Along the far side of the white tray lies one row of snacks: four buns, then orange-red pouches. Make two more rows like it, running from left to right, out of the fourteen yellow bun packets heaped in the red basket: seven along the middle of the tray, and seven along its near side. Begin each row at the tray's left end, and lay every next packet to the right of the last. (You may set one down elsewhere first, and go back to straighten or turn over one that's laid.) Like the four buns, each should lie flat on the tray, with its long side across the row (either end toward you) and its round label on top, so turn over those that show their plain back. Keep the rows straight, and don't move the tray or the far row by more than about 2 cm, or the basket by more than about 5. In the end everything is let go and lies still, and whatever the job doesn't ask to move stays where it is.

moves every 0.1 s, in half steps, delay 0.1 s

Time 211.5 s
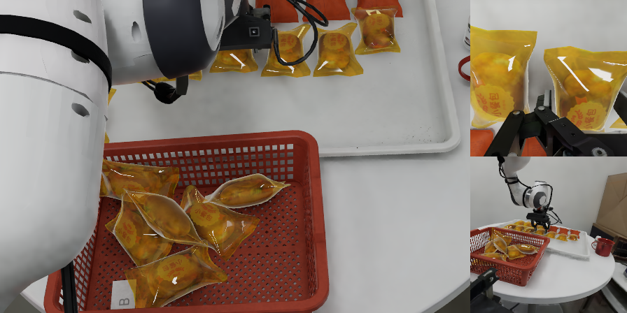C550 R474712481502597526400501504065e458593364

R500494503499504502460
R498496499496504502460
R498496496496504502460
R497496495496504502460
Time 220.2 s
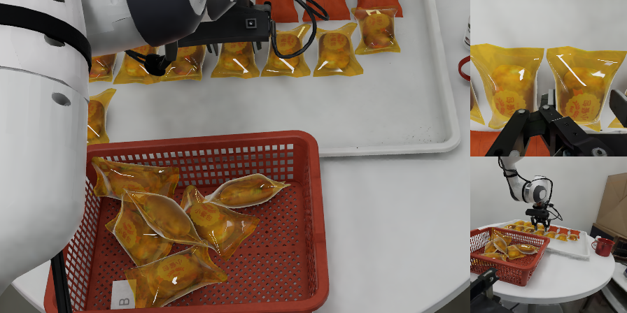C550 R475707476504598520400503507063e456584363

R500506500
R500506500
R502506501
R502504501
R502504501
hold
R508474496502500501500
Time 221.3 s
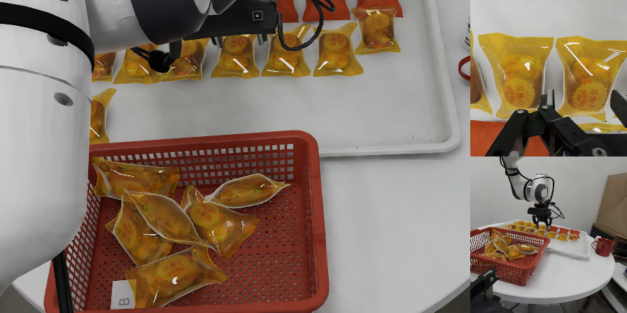C550 R480703478504597523400503507067e459583362

R601438467521504509500
R590458463521504509500
R558474468516504506500
R551480470516504506500
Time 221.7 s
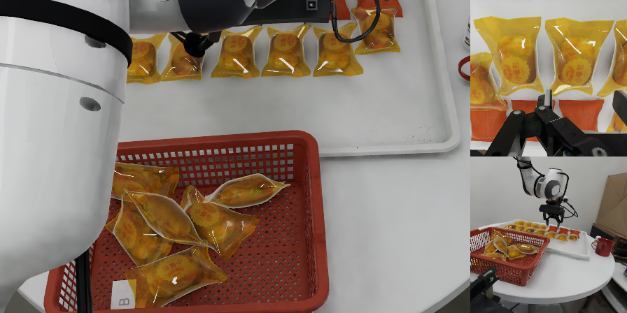C550 R497695477502595533400499509069e469576360

R553482474516504506500
R563482474518504507500
R579482474520504507500
R586484475520504507500
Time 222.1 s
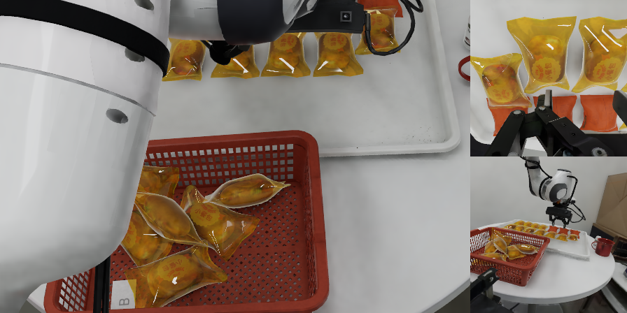C550 R508694476500592540401496510069e477576357

R587486476520504507500
R562492481517504504500
R556498486516504503500
R546502492516504503500
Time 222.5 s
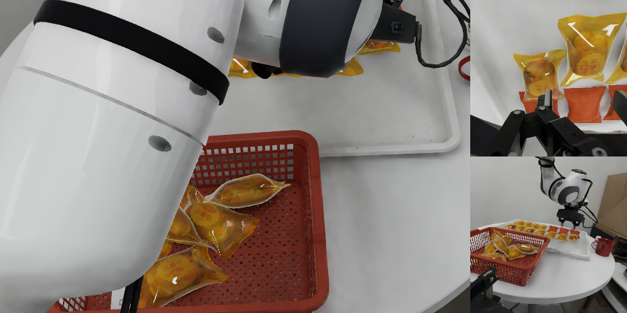C550 R522692473498588548401492510069e488576352

R544504495516504503500e549520476
R543502499513504503500e548522477
R534502500512504502500
R525508508508502499500
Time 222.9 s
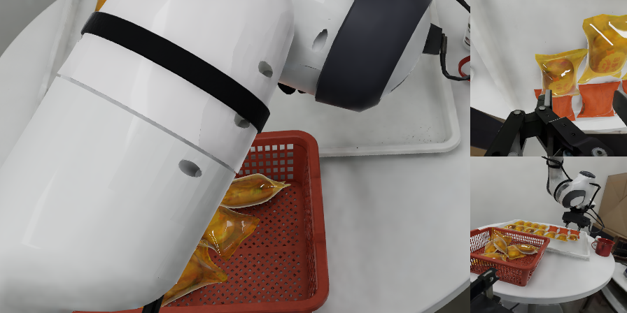C550 R530692472496585553401489511069e495578349

R513514513507502498500
R506518518507500498500
R502518520507500498500
R506518518507500498500
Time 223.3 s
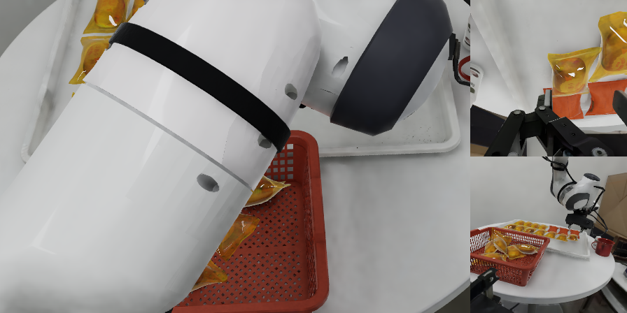C550 R533694472496584555402487512069e498582348

R508516515505500497500
R510516513505500497500
R505514512
R501510511
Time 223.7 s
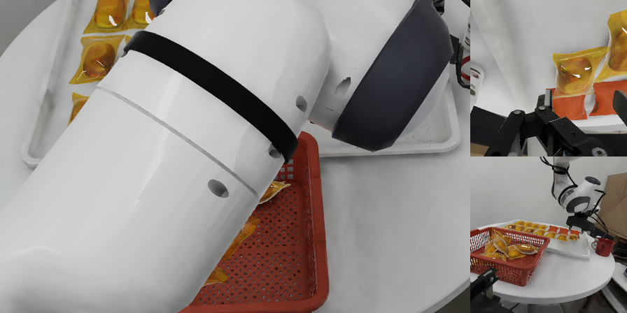C550 R535696474496583556402487512069e499585348

R496506507
R495502506
R493502505
R492502504
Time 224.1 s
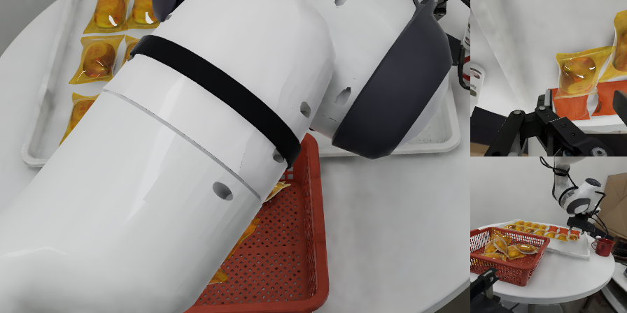C550 R536697474496582557402487512069e499587348

R493502502
R496502502
hold
hold
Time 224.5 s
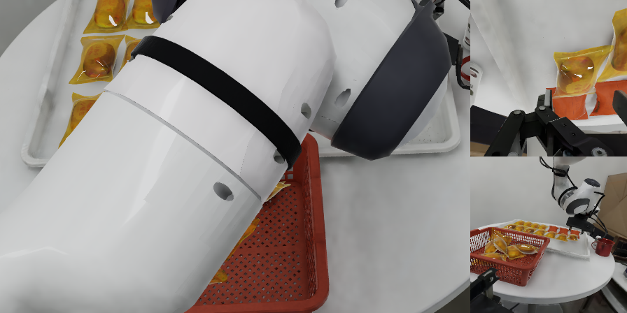C550 R535697475496582557401487511069e499588348

hold
hold
hold
hold
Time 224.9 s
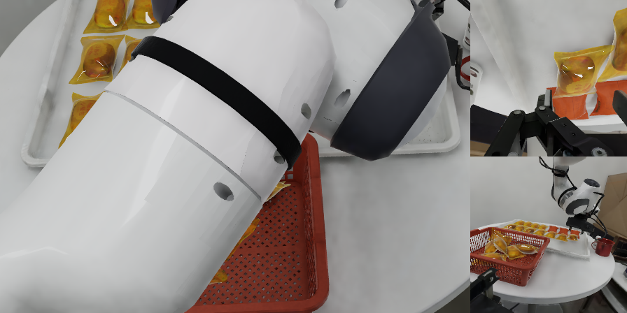C550 R535697475496582558401488511069e499588348

hold
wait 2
R497518510495498488500
R495538525491494477500
R495556540492494475500
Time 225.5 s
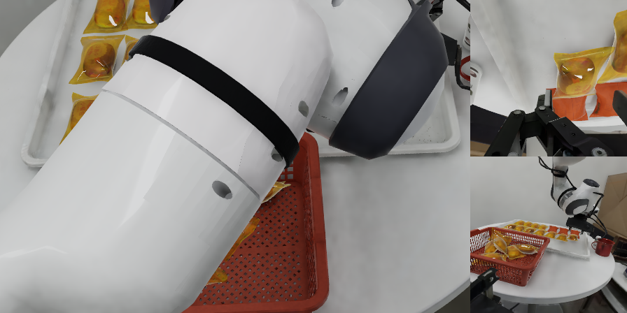C550 R535698475498583556401491510069e497589349

R495564556494496482500
R500568560499500492500
R512568554
R520554542
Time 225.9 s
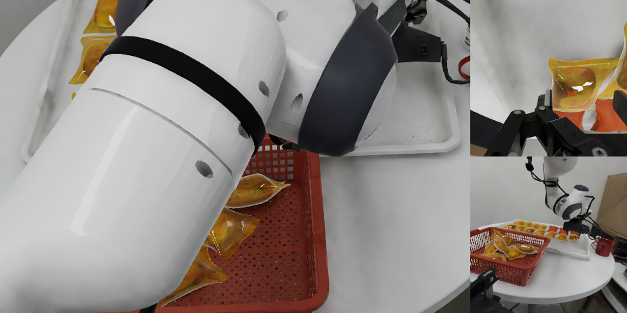C550 R532706480504584554400500506069e490598354

R520542529
R510532516499504502460
R502524510499502502460
R499514504497502503460
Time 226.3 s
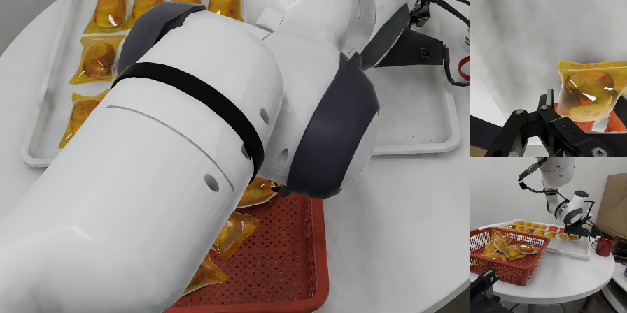C550 R534710484505583555400501507061e488610354

R500504503497502503460
R501502498497504503460
R501502496497504503460
R501500496497504503460
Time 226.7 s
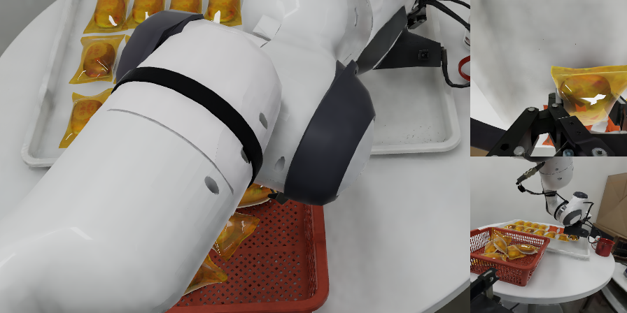C550 R534711485505583555400502506049e487611354

R501498493
R501498493
R499496492
R499496492
R501494490
R497486485496504505490
R495478481496504505490
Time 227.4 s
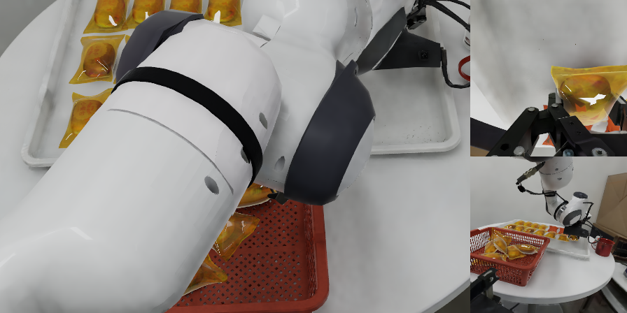C550 R534711485505583555400502506049e487611354

R498446480496504505490
R503418481496504505490
R504426480495504506490
R501446477495502506490
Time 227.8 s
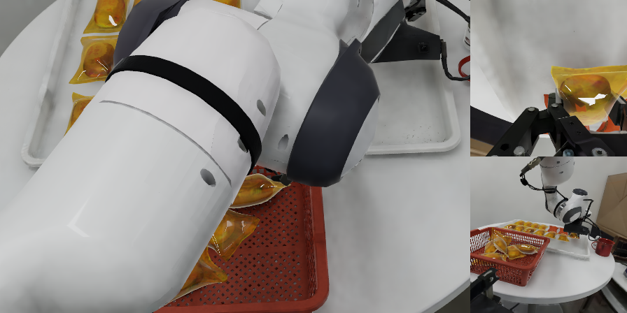C550 R534705485506582556400503507049e488605355

R498474475494504508490
R495494475494504508490
R492500478495504506490
R494498482495504506490
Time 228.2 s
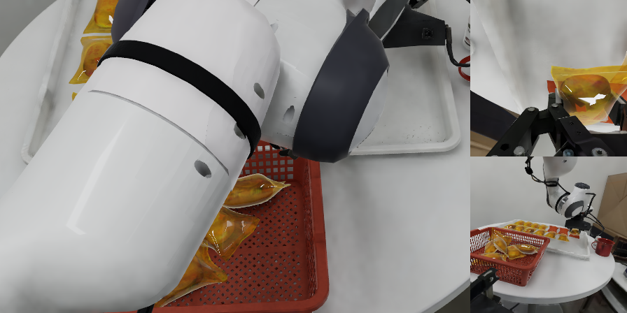C550 R534701484506583556400503506049e489599355

R496494486496502505490
R499492492
R499496494
hold
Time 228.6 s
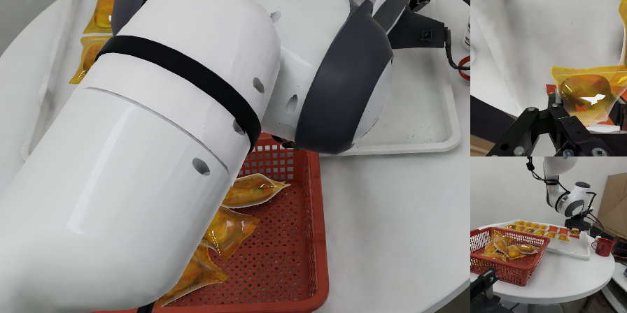C550 R534700482505584554400501508049e490596354

R497502500
R496504502
R497502503
R497502503
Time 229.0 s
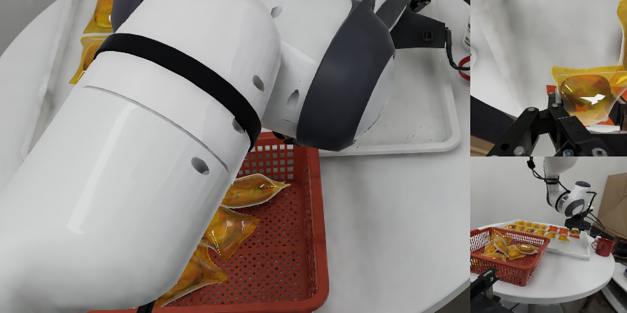C550 R534700482505584554400501508049e490595354

R499502504
R499500504
R502500504
R502500504
R502500504
R502500504
R502500504
R502500504
hold
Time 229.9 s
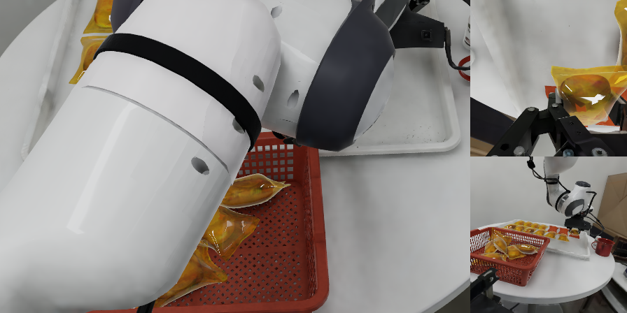C550 R534700482504584554400500507049e490595354

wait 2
R502504501
R503492487494500501490
R505480473488500498490
R507496454477498499490
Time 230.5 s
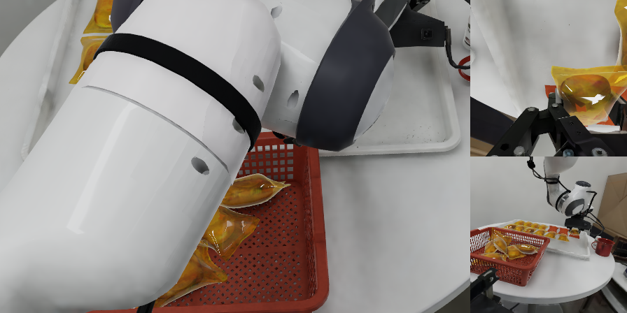C550 R534700482504585553400500507049e490595354

R508512437467496499490
R506530445471498497490
R504540464480500496490
R503540481488500495490
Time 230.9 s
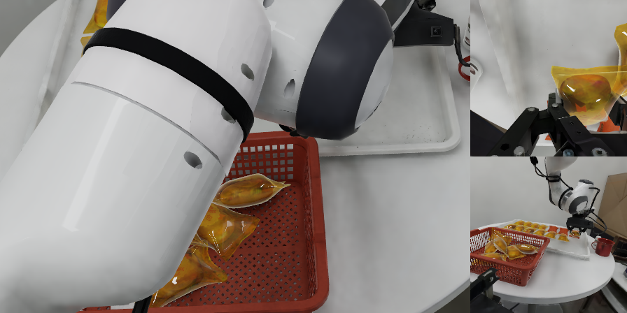C550 R535702476502590544400500505049e490593354

R502538491494502495490
R506532499
R509526502
R510516503498502496514
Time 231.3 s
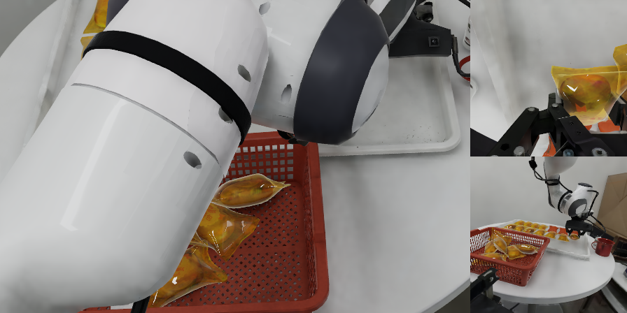C550 R534707474502591541400500505049e489596355

R510510503498502496513
R509504502498502496513
R507504501498502496507
R507504498
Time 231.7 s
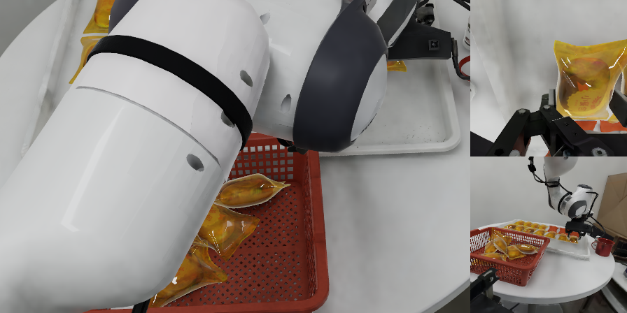C550 R534708475502591541400500505062e489598355

R507504498
R507504498
R504504498
hold
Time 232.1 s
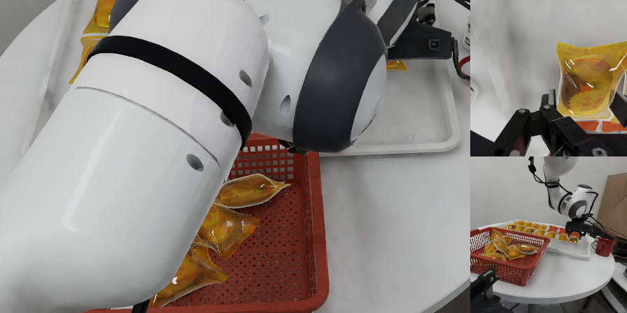C550 R535709475503591541400501505062e489598355

hold
hold
R498488490
R494478479
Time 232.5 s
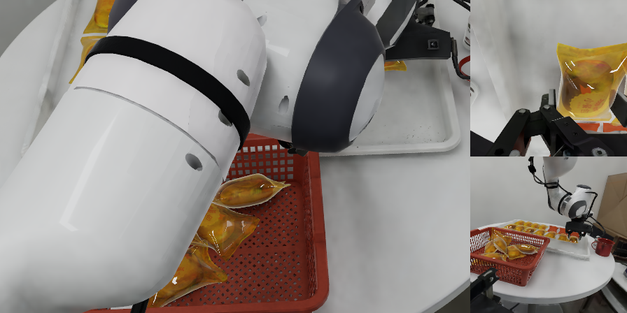C550 R535709475504592540400502506062e488598355

R486448467500498500500
R477418455499496502500
R453392425495488503513
R432374397492482506513
R402376364491474511511
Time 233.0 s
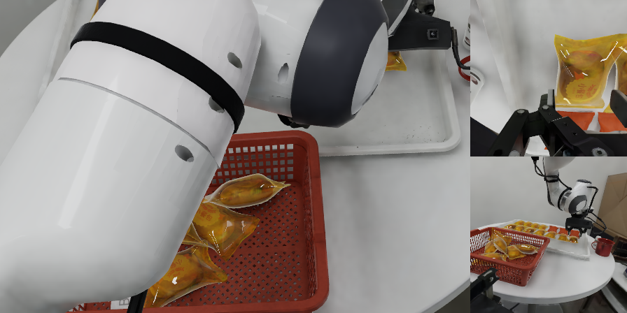C550 R534702473504592540400502505069e489588354

R382384339491468511500
R367404316490464512500
R357424303490462509500
R354444298491462511500
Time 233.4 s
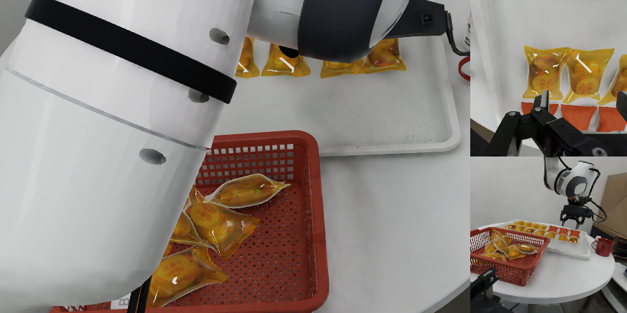C550 R522688459493593536400495493075e491565346

R355454299494464508500
R358464301495464509500
R361468304498466509500
R366472308499466507500
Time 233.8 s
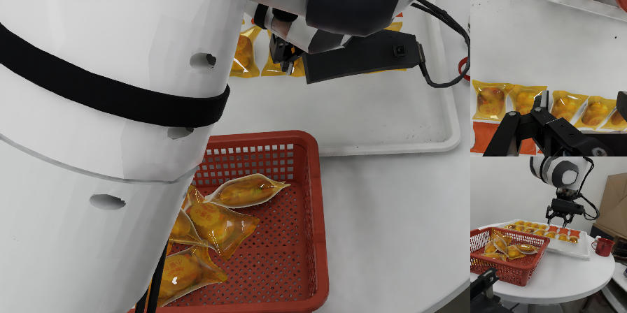C550 R502684436481593530403487478075e493549334

R370474312502466507500
R375476313501466506500
R379478314502468504500
R382484316502468504500
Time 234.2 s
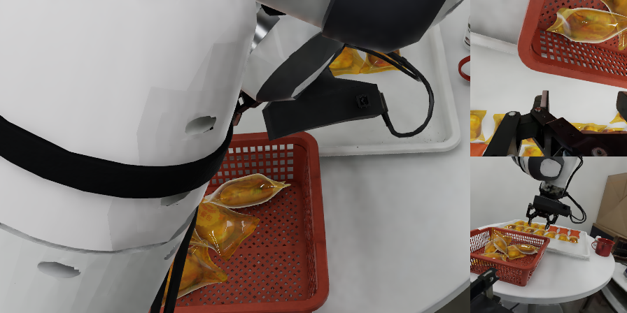C550 R483683414469591526409479464075e495540322

R385488319503468503500e497450409
R401508347504472501500
R416528378504478498500
R448526418504482495500
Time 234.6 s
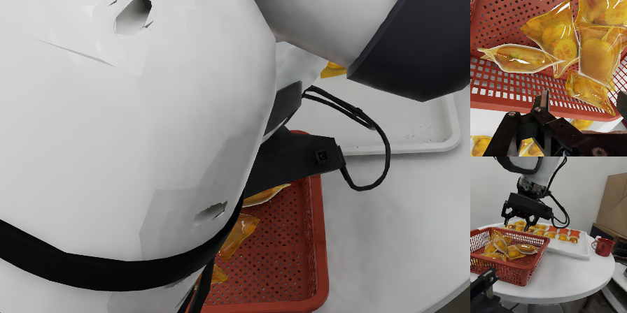C550 R466683393460589521415473454075e498536312

R469516453505486494500
R484504476505490494500
R494500485506492492500
R497498485506492492500
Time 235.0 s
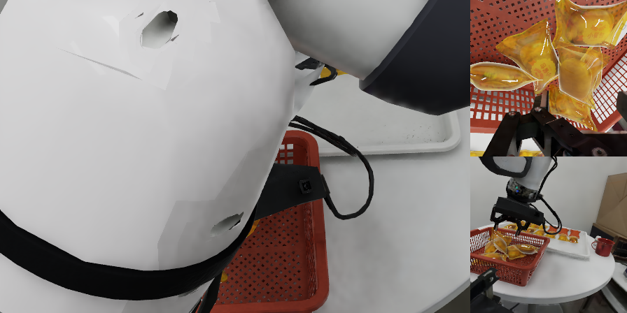C550 R461686387459589520417472452075e499537312

R496498483506492492500
R496498483505492494500
R496498486503496497500
R501496490
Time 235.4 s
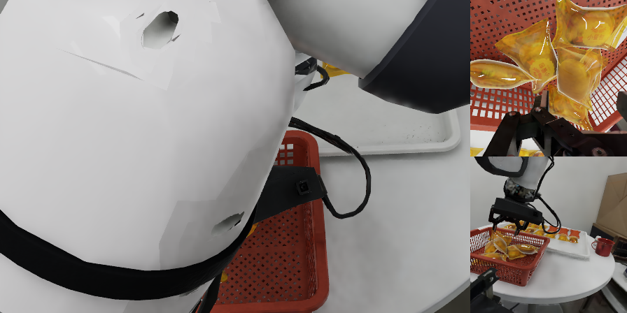C550 R460686386460589521418475448075e499537312

R507496495
R508496496
R507498498
R504498498
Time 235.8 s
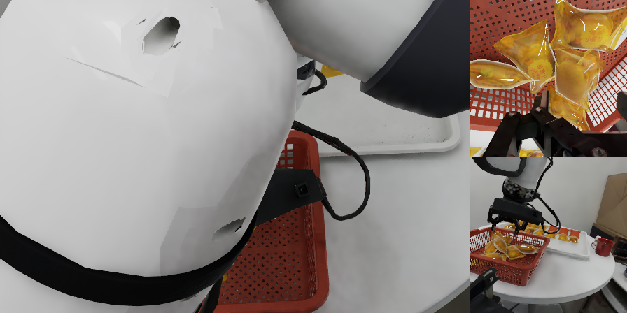C550 R460686386460589521418476448075e499537311

hold
hold
hold
hold
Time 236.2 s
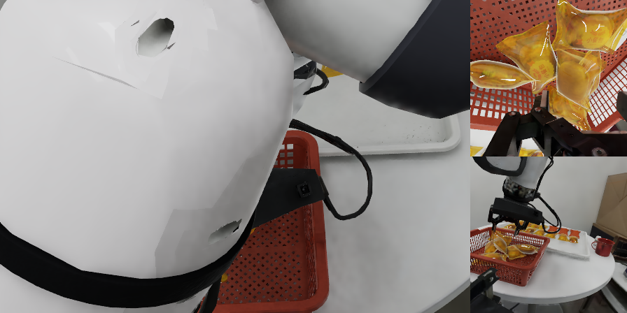C550 R461685386461589521418476448075e499536311

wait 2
R488524505506498492500
R477548509514494483500
R467574517515494482500
R455592520513494487500
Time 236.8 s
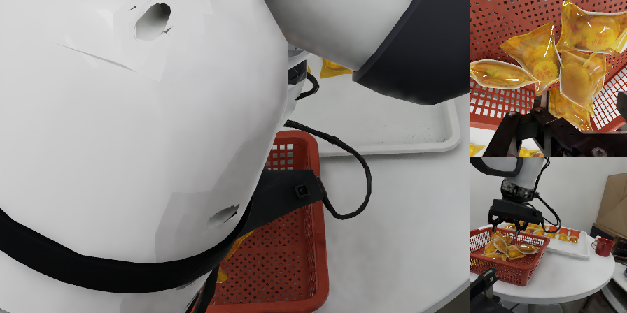C550 R461687386465591524417482447075e498538314

R457594524508496494500
R467594527
R480578527
R488564527
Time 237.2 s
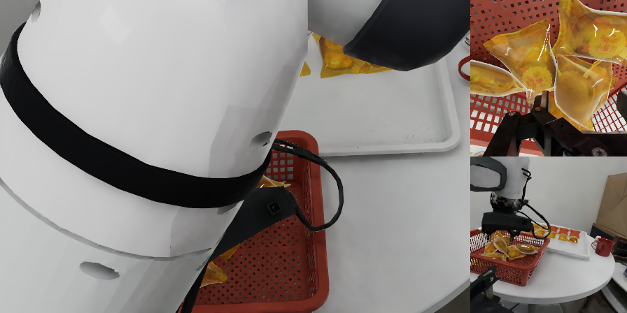C550 R455697387469592526418488444075e498545326

R495546519503500503460
R498534512503500503460
R499524507502500501460
R499520504502500501460
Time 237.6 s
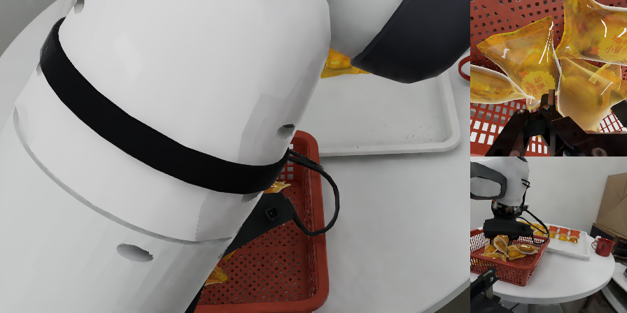C550 R454701389469591526418488444058e500550329

R497518503502500501460
R499518502502500501460
R497516500502500501460
R498514499502500501460
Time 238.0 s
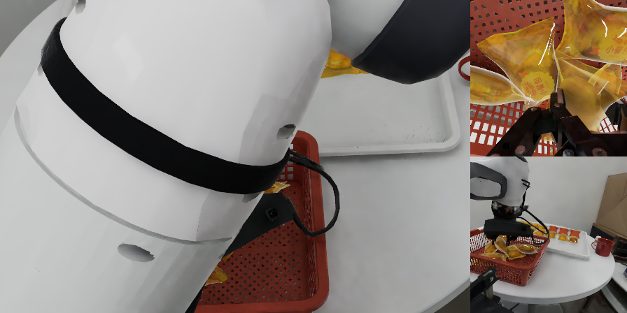C550 R454701389469591526418488444045e500550329

R498514499502500501460
R500512497
R498512496
R498510496
R499498492
R500484487
R502466488
R505450488
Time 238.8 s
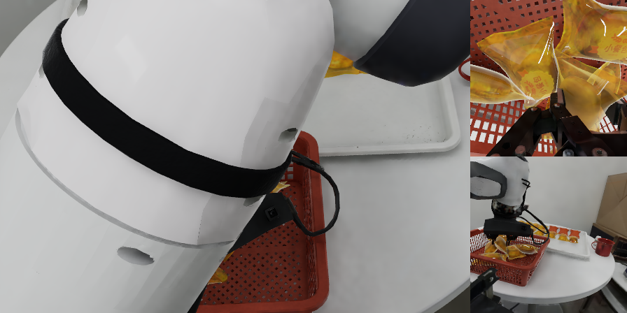C550 R454700389468591527418488444045e500550328

R507436488
R507428488
R507446488
R506468487
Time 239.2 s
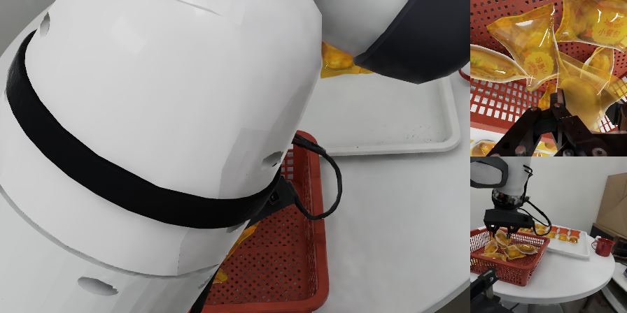C550 R455691390468590528419489443045e499544322

R502488486
R496498489
R494500492
R495500496
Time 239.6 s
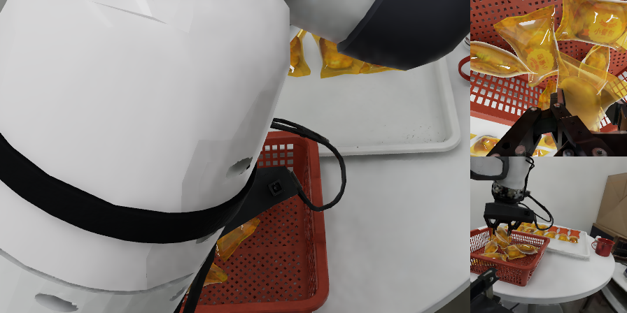C550 R456688388469591527419489443045e497539319

R497500497
hold
hold
hold
